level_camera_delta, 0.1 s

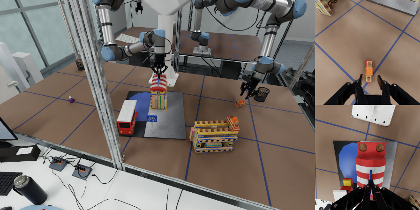R 10 596 1083, -3 97 -25, 100 1 -8, 6. L 693 760 1058, -25 97 -9, -34 0 94, 54. Camera 842, 0 62 78, 100 0 0

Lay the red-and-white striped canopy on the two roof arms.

R501504501500500500494 L500500500500500500499
